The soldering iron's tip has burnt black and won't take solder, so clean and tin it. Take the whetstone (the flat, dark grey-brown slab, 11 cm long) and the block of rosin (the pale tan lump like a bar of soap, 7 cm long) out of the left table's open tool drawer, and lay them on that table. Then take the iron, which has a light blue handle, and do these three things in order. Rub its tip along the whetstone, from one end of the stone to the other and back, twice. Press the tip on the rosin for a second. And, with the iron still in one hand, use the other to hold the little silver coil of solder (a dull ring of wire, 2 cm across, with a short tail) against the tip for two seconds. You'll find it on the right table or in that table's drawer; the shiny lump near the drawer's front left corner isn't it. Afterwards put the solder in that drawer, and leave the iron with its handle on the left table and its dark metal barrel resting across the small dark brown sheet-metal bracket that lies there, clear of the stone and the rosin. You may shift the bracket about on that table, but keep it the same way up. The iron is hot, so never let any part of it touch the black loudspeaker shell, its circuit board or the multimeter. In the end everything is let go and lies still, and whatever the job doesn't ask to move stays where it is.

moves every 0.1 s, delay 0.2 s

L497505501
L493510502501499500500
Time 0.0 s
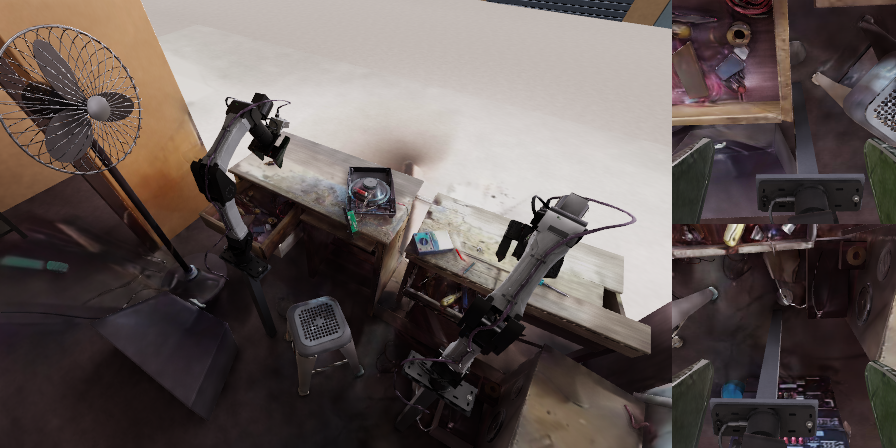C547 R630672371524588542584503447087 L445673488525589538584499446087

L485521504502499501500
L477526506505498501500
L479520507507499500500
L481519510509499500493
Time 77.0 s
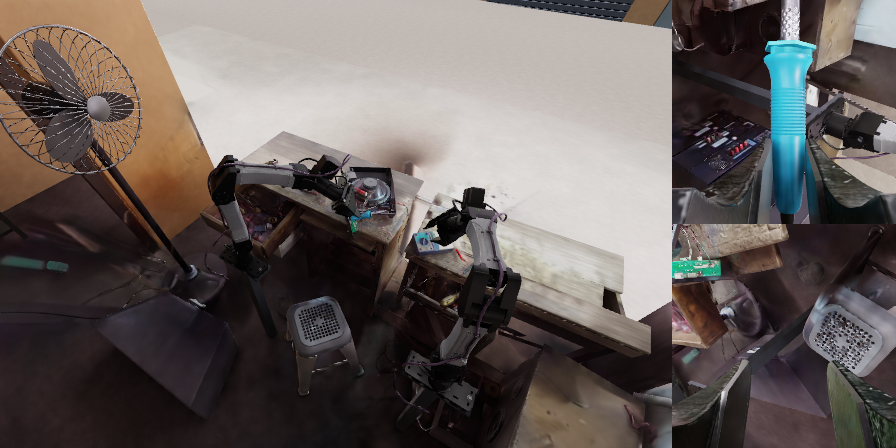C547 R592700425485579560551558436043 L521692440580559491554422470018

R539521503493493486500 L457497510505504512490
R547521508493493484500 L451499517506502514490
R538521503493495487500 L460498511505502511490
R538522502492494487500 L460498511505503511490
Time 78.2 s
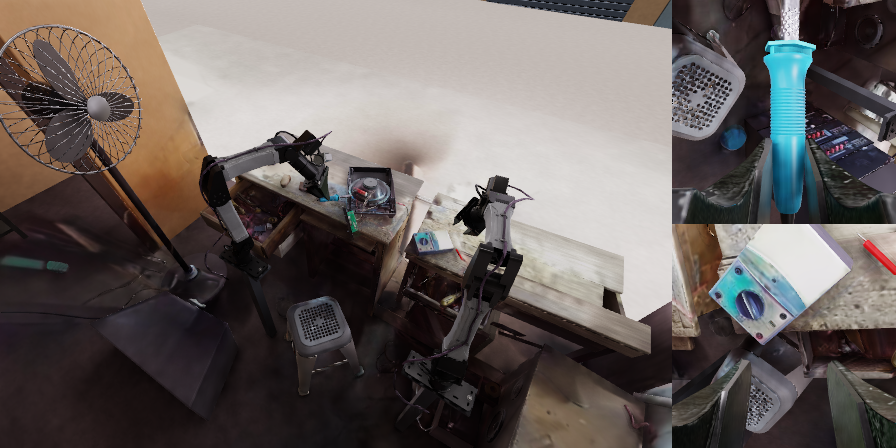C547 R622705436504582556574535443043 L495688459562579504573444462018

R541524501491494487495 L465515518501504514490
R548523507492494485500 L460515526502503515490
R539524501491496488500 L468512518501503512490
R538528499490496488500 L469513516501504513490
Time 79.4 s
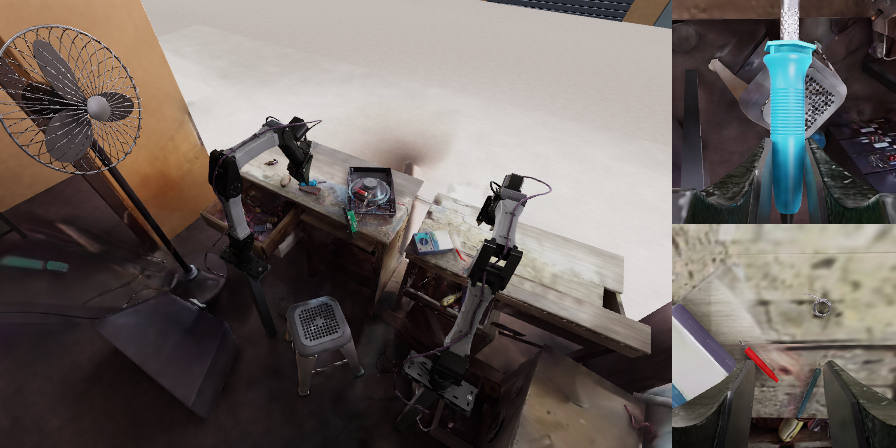C547 R648714445522582552587508451039 L474696487536592517586474457018

R518541500496499496500 L472520517499505515490
R515544501496500496500 L470524525499504517490
R514538499496500497500 L473521517498503515490
R514530500498500496500 L473523515497503514490
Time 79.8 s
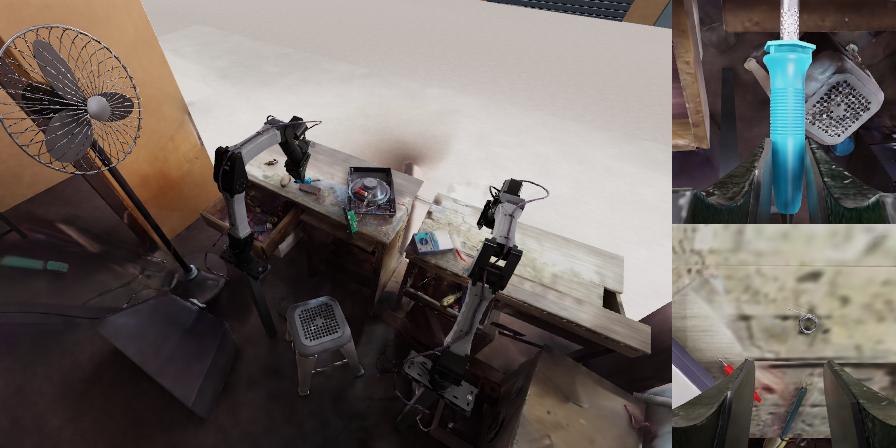C547 R650722445523583551587506452039 L469701496526595519588485455018

R513527500498500497500 L474522515497503513490
R512529498497500497500 L474523517497502513490
R512524497497500497500 L477522514496502512490
R511524496496500497500 L481521509495501509490
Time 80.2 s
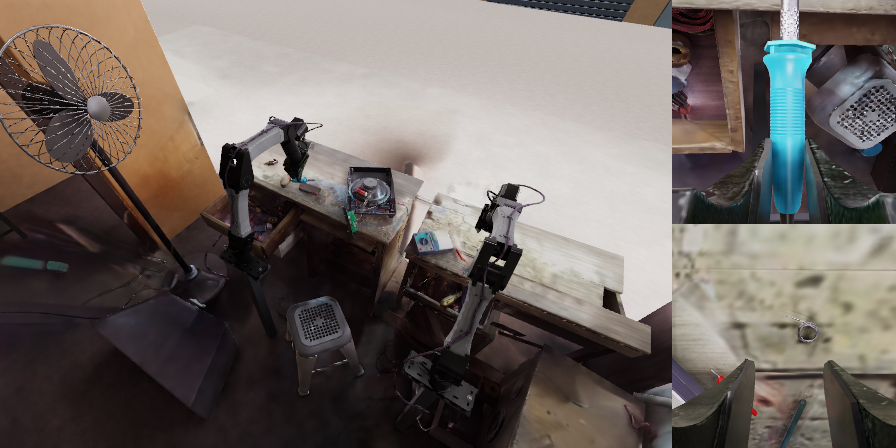C547 R651724446523582552587506452039 L464707502517597519589493455018

R511522496496500498500 L485518507495501507490
R511521495496500498500 L486517505495500506490
R510522495496500498500 L487516504496500505490
R511522495496500498500 L488515502496500505490
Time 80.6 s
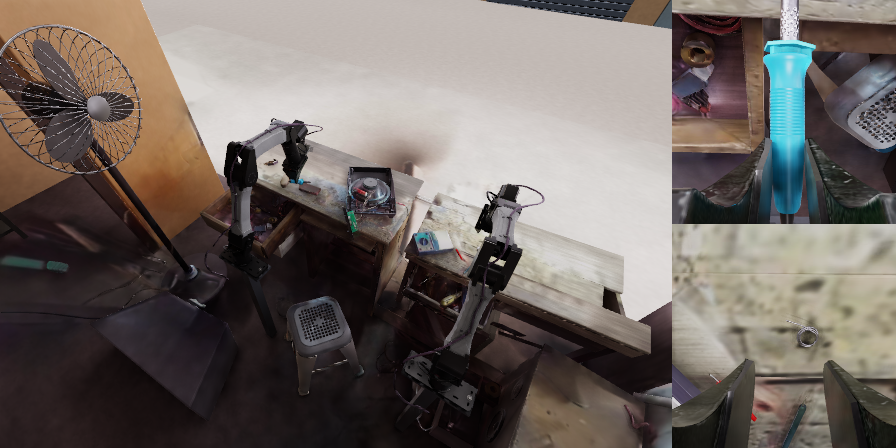C547 R651724446524582552587505452039 L462711505512598517589496455018

R510522495496500498500 L489513502496500504490
R510522495496500498500 L490514501495500504490
R510522495496500498500 L490515502495500504490
R510522495496500498500 L490514502496500504490
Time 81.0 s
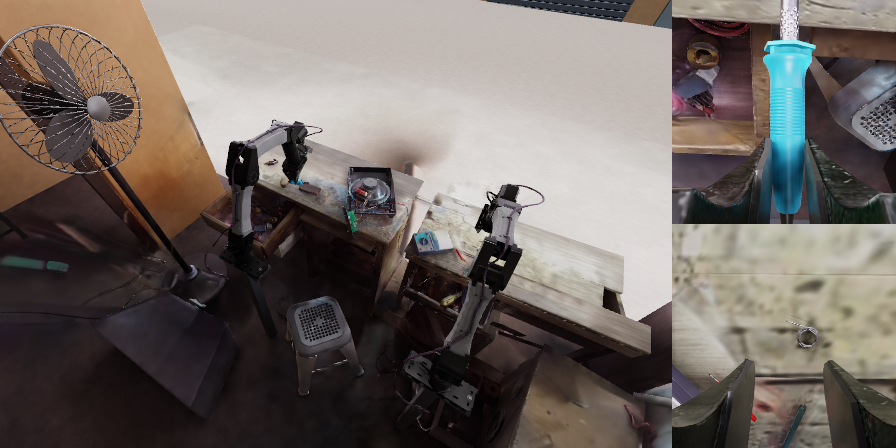C547 R651724446524582552587505452039 L460714507511598515590497457018

R510522495496500498500 L490511500496501504490
R510522494496500498500 L491508498497501503490
R509520494496500498500 L491506497497501503490
R508518495496501498500 L491506497496501503490
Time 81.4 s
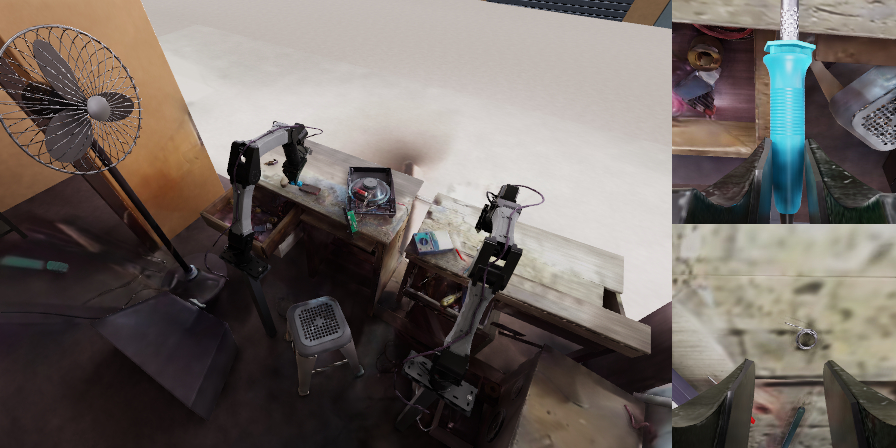C547 R652726446524582552588505452039 L460715508510598515590497457018

R508516496496501499500 L491506496496501503490
R507516496497500499500 L491506496496501503490
R507516497497500499500 L491507494496501503490
R507516497497500499500 L491507494496501503490
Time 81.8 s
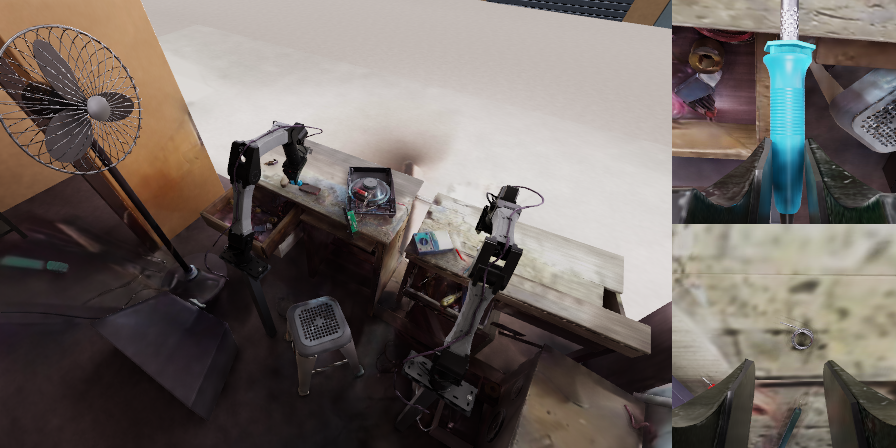C547 R652726446524582552588504452039 L460715509510598516590497457018

R507515497497500499500 L491507494496501503490
R507515497497500499500 L491507494496501503490
R507515497497500499500 L491507494496501503490
R507515497497500499500 L491507494496501503490
R507515497497500499500 L493507494496501503490
R506514497497501499500 L494507493496501503490
R505510498 L496507493496500503490
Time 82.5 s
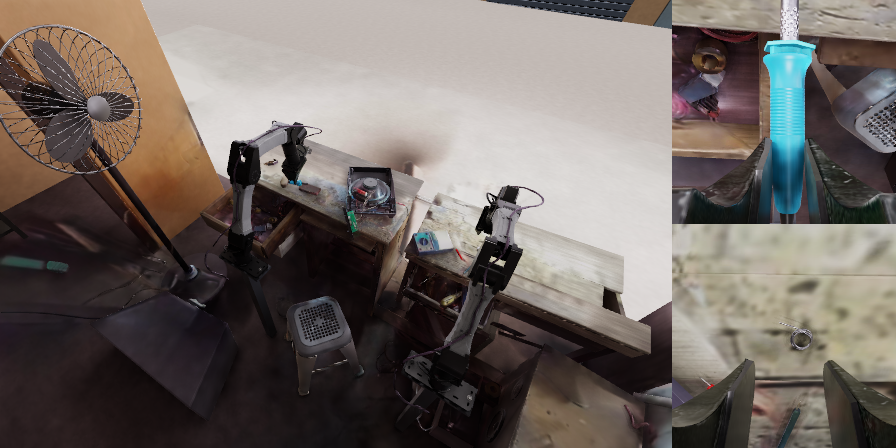C547 R653728446524583550588503452039 L459715509510598516590498457018

R502505499 L496506494496500502490
L496506494496500502490
L496506494496500502490
L496505493497500502490
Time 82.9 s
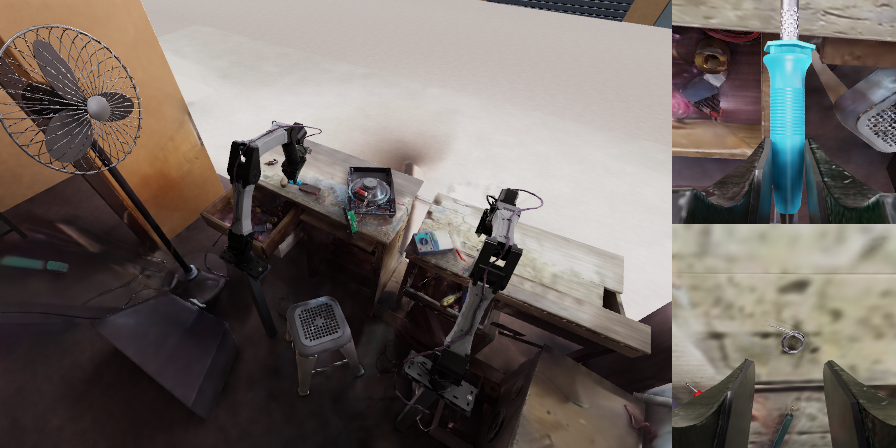C547 R653730445525583549587502451039 L459716509509598516590498457018

L497505493497500502490
L497505493497500502490
L497505494497500502490
L497505493497500502490
L497505493497500502490
L497505493496500502490
L497505493496500502490
L497505494497500502490
L497505494497500502490
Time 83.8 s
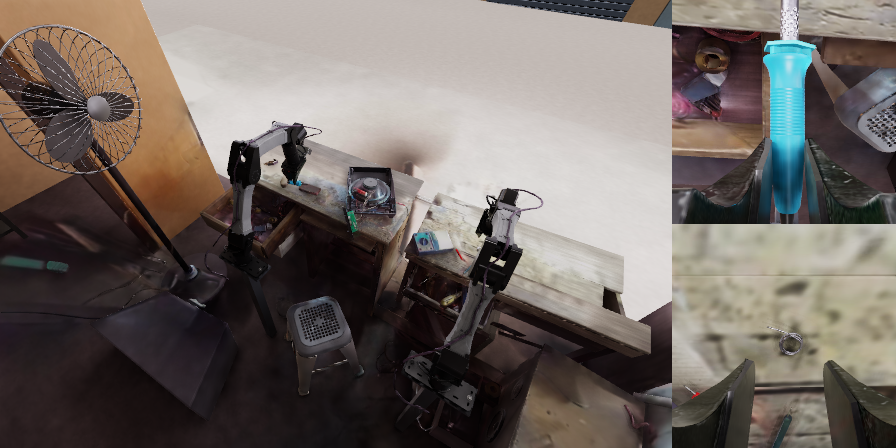C547 R654730445526583549587502451039 L459716509509598515590498457018

L497504494497500502490
L493507494495499502490
L489509494494498503490
L485511494493497503490
L484511492492497504490
L485511491492497503490
L487511491492498503490
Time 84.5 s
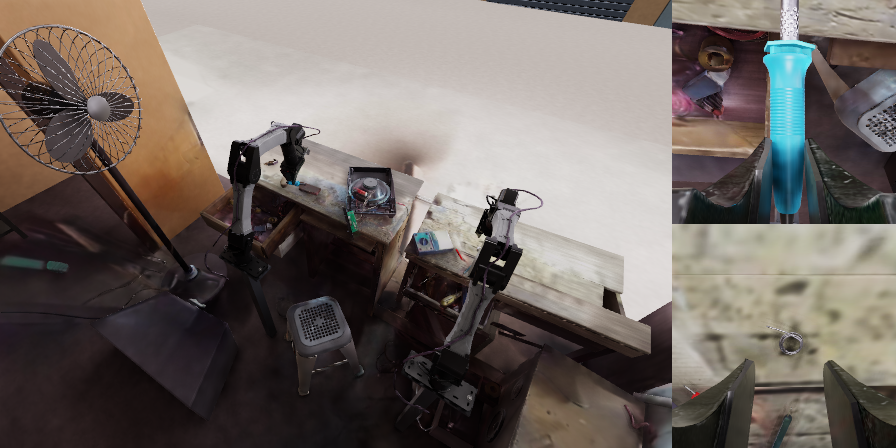C547 R654730445526583549587502451039 L456717511508599514592498460018

L489510490492498503490
L490511489492499503490
L490512489492498503490
L490512489492498503490
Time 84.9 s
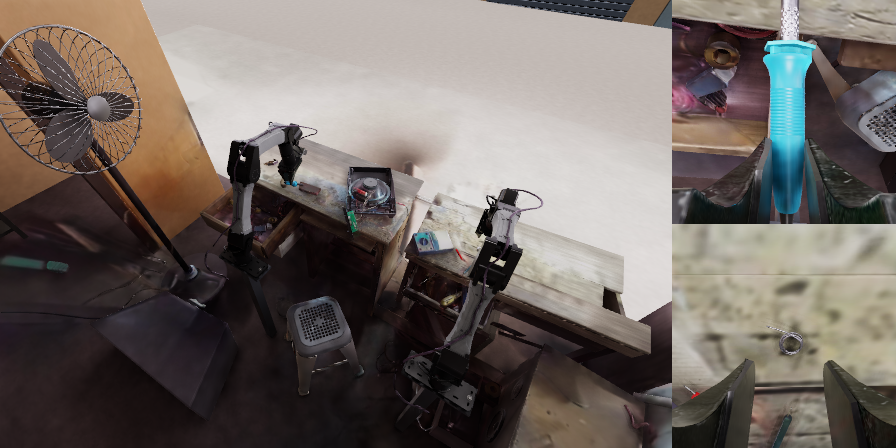C547 R654730445526583549587502451039 L454718512507599513592499461018

L489513489491498504490
L490514488491498504490
L491513487491498504490
L492513487491499504490
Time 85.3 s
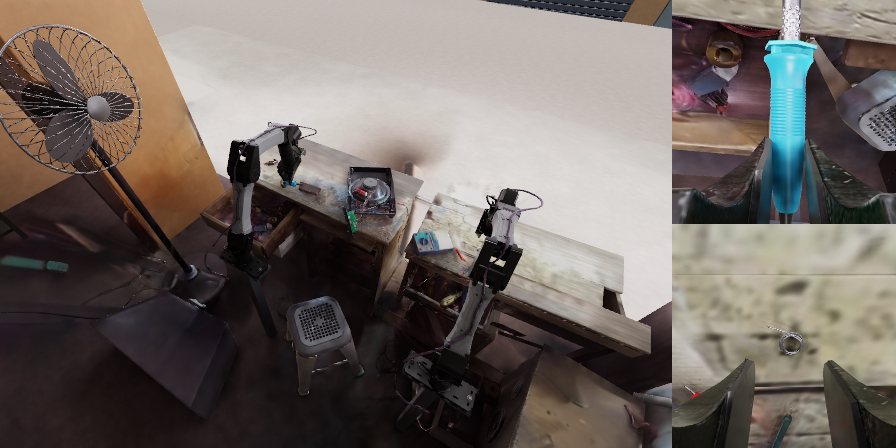C547 R654730445526583549587502451039 L453719512507599512593498462018

L492511488492499503490
L493511488492499503490
L493510489493499503490
L493510489493499503490
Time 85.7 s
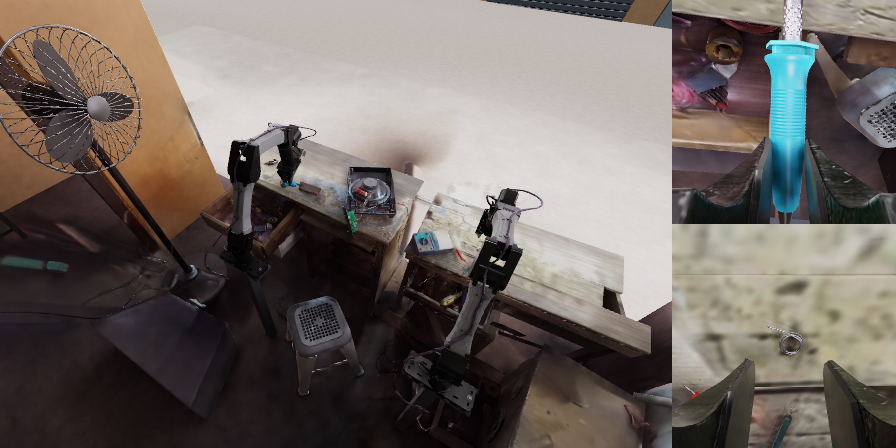C547 R654730445526583549587502451039 L453720511506599511593498462018

L493510488493499503490
L493510488492499503490
L493510488492499503490
L493510489493499503490
L493510489493499503490
L493510489493499503490
L493510489493499503490
L493510489493499503490
L494509489493499503490
L495507490494499502490
L496504492496499502490
L497502493497499501490
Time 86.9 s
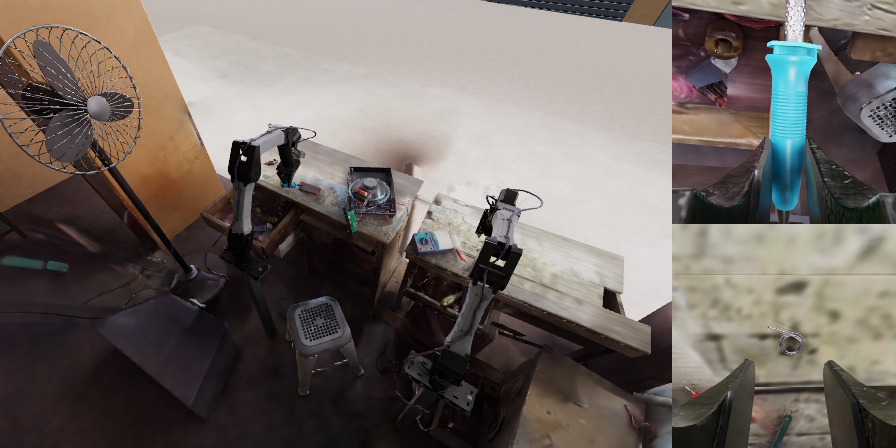C547 R654730445526583549587502451039 L452722510505600507593499463018

L498501494
L498500494
L498500495
L498500495
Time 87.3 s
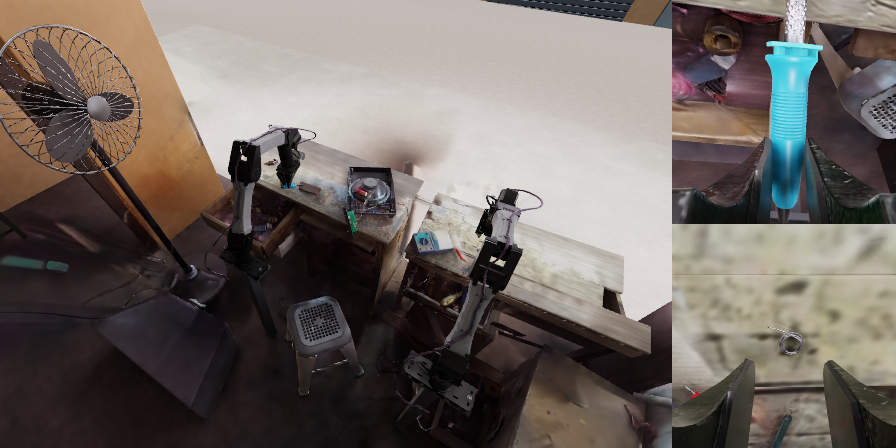C547 R654730445526583549587502451039 L451722510504600506593498463018

L498500495
L498500495
L498500495
L498500495
L498500495
L498500495
L499500495
L500500496
L501499498
L501499498
L501499498
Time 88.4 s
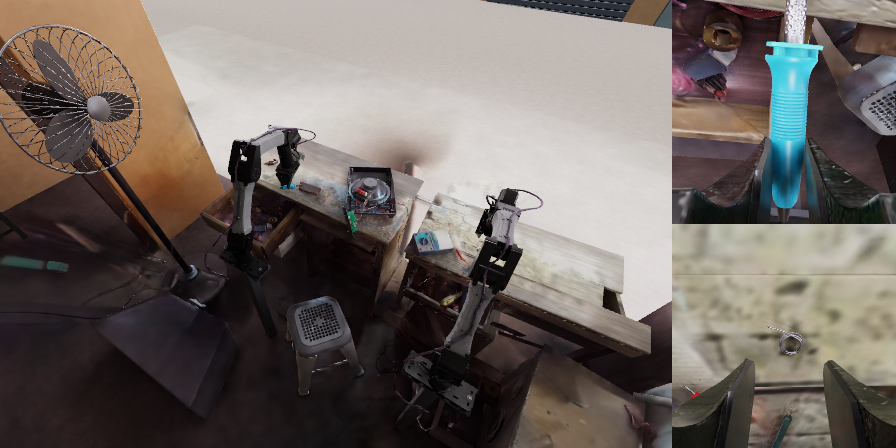C547 R654730445526583549587502451039 L451722509504600505593498463018

L501499498
L501499498
L501499498
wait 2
L502499501
L502499502
